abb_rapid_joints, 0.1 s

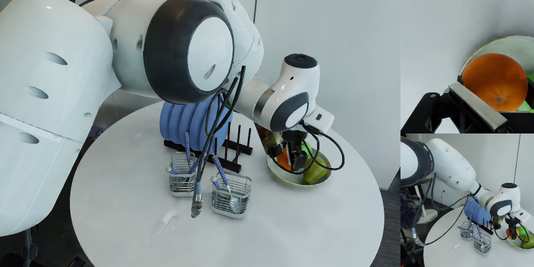R joints -8 48 -11 -89 14 150 33, 723 -223 119, 21 -6 -98, 84 52 15, 71. Camera 10 -251 710, 73 33 -60, 41 -91 0
MoveAbsJ [-7.9,48.2,-10.7,-89.4,13.8,149.7,33.5], vmax, fine, tool0;
g_MoveTo 71.1;

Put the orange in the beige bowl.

MoveAbsJ [-8.7,58.1,-9.9,-75.5,12.7,147.0,31.4], vmax, fine, tool0;
g_MoveTo 31.2;
